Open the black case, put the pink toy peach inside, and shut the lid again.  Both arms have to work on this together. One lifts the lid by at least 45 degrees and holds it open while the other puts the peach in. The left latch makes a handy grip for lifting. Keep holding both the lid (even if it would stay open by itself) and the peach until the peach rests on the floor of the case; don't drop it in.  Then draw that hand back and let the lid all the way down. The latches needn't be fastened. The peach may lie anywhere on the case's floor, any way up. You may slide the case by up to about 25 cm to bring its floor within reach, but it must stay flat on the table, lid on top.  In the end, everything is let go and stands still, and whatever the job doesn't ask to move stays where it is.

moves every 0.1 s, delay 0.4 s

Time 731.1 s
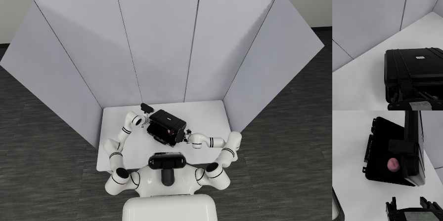C561 R533825373492588546537460584060e592746330 L467810395523590537586499449023e416759329

L494511495
L493513494502499500490
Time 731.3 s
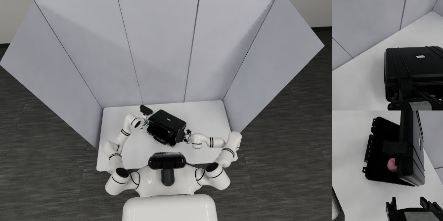C561 R533825373492588546537460584060e592746330 L466812394525589539586499448023e415761326

L494512495
L494513495502500499490
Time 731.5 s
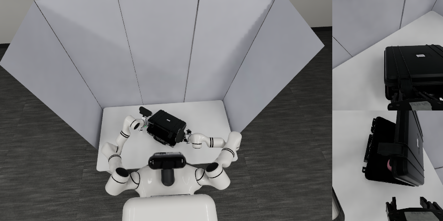C561 R533825373492588546537460584060e592746330 L465814392525589539586499448023e414763324

L494512496
L494513495502499499490
